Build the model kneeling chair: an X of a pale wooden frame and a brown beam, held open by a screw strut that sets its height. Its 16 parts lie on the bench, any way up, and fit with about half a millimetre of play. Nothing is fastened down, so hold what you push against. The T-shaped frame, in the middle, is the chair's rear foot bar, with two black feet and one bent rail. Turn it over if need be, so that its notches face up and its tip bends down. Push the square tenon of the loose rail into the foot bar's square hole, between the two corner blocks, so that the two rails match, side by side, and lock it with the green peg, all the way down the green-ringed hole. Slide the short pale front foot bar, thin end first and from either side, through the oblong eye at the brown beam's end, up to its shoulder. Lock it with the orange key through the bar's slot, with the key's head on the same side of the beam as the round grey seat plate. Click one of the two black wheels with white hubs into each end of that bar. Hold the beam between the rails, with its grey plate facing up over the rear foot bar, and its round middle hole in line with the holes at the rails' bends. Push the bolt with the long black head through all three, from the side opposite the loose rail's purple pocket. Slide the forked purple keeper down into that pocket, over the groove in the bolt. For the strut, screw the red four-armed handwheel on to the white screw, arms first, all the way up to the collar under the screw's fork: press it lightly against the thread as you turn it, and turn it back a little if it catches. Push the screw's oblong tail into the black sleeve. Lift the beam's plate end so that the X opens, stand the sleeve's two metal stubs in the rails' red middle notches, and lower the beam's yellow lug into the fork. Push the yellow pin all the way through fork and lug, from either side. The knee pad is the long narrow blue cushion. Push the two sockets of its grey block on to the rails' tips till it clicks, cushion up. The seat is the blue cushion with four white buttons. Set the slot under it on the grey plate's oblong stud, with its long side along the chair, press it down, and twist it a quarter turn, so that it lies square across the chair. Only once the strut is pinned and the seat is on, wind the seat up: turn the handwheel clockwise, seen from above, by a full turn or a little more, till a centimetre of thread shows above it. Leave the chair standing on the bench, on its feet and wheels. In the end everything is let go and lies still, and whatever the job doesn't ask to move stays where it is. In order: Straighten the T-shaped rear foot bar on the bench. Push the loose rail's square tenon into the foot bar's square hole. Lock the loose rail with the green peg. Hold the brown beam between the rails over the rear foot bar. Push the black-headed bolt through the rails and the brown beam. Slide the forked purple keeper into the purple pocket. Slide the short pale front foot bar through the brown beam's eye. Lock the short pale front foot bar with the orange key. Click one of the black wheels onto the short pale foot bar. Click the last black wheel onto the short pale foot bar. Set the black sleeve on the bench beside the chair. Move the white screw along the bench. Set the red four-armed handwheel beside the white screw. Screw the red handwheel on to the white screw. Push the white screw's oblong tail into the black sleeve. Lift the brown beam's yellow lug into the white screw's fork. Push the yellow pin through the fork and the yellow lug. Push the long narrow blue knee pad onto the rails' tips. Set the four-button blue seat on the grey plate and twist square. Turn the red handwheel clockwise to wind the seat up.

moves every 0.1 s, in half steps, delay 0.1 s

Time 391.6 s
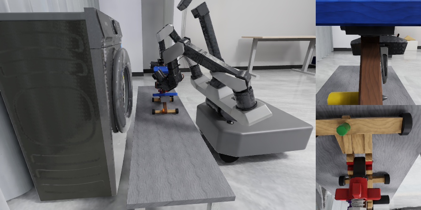C523 R510580555507557418600496506000 L507577537494523597600500507019

R477484508501500507500
R477486508502502505500
R480486507502502505500
R482486508502502505500
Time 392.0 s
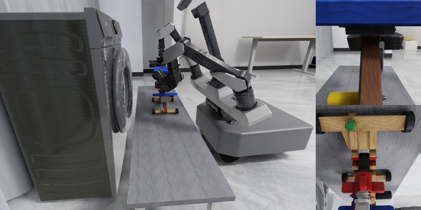C523 R508577556507557418600497507000 L507577537494523597600500507019

R483490506502502505500
R485496506502502505500
R488498505
R488498505
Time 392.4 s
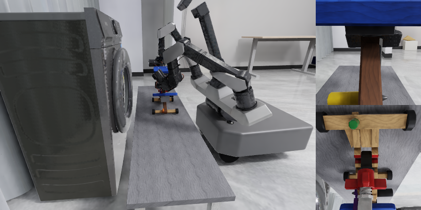C523 R508576556507557418600497506000 L507577537494523597600500507019

R488498505
R488498505
R491500504
R495500502
hold
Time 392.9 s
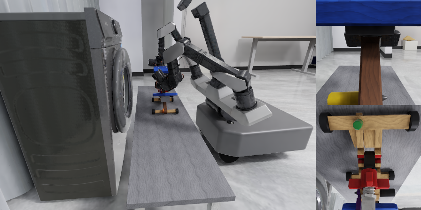C523 R506575556506557418600498506000 L507577537494523597600500507019

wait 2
L500500500500500500520
L500500500500500500520
L500502500501500498515
hold
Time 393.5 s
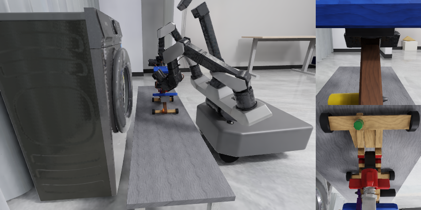C523 R506575556506557418600499506000 L507577537494522597600500506037

hold
hold
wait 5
R495506520512486523540 L501482478
R489512540524472546540 L502464455
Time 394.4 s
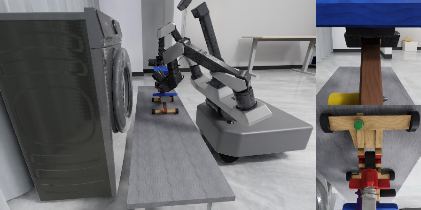C523 R506576558505561421599506511011 L507576536494522597600499506037

R483508550529468551540 L493458436494496499522
R487506552529464546528 L485462429490492497522
R490502554531462543515 L468480411481478485511
R492500555532460541505 L453496395471468474500
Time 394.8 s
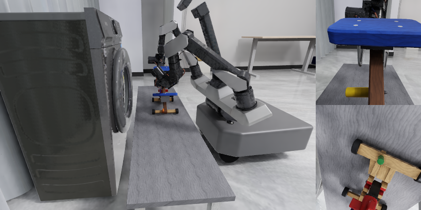C523 R504578567501576435587532538056 L505571524490528596599496511058

R494496556531456538500 L456500383466464474500
R496496560531452534500 L465496379466462474500
R498492561533452528500 L484494378468462475500
R501490563532450525500 L498492377468464475500
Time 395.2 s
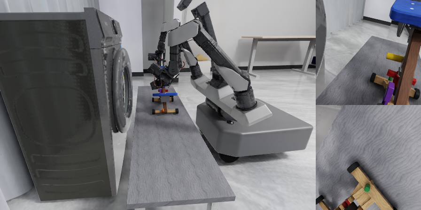C523 R503579579498589454557539573059 L497573501476553581591482539059

R504484562532448520500 L512492378469464473500
R507482564534448517500 L518492379471464474500
R508478562532444513500 L521496378470464476500
R513476562532444509500 L519498377468464475500
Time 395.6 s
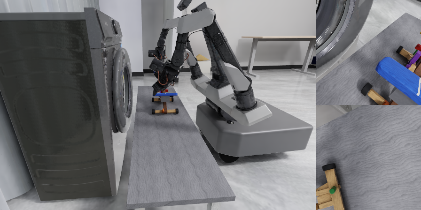C523 R505576594499598480510520597059 L500574473470577556570478568059

R515472563532444504500 L518502379469464473500
R518470561532442500500 L513504379471464474500
R510480535518468501500 L522502379471464474500
R502492508 L533498381471464474500
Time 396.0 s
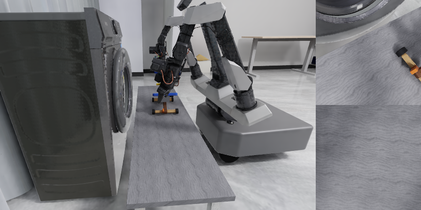C523 R507571605501600500475501597059 L504575452475591534549482585059

L545488388472464473500
L552482392473464471500
L560472398473464471500
L567468402473464471500
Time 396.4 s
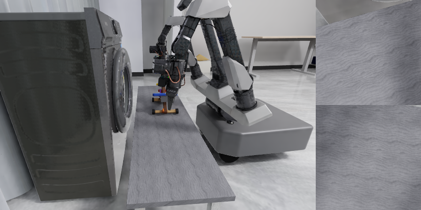C523 R507571606500600501474499597059 L516573426493600507519495598059

L539478444486480485500
L510490483495494497500
hold
hold
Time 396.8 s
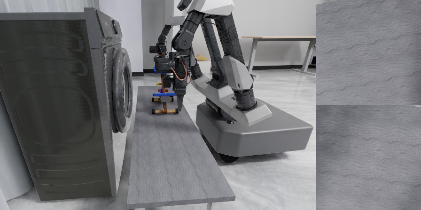C523 R507571606500600500474500597059 L521571419500600500510500599059

hold
hold
hold
hold
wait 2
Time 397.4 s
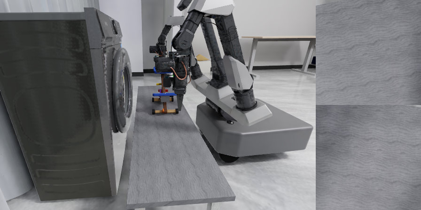C523 R507571606500600500474500597059 L521570419500600499510501599059

hold
hold
hold
hold
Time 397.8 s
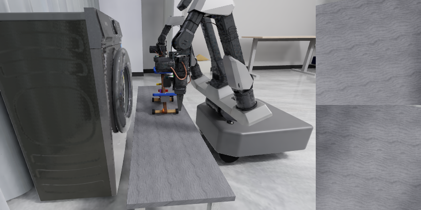C523 R507571606500600500474500597059 L521570419500600499510501599059

hold
hold
hold
hold
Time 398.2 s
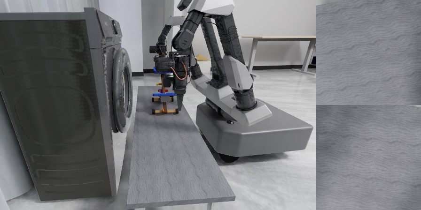C523 R507571606500600500474500597059 L521570419500600499510501599059

hold
hold
hold
hold
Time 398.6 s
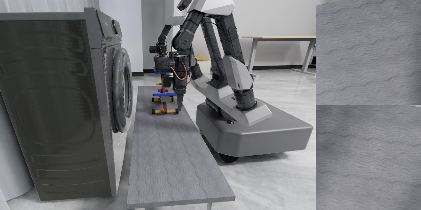C523 R507571606500600500474500597059 L521570419500600499510501599059

done
